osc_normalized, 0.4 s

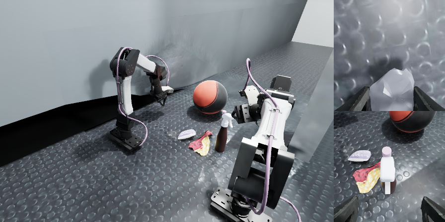R 215 -180 278, 47 64 -61, 81 -58 1, 63. L 326 347 86, 22 -7 -97, -30 -95 0, 43. Camera -457 -352 691, 65 54 -54, 64 -77 0

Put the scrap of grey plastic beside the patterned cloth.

[0.002, -0.001, -0.002, 0.000, 0.000, 0.000, -0.41, -0.126, -0.177, -0.007, 0.003, -0.001, 0.136, 0.18]
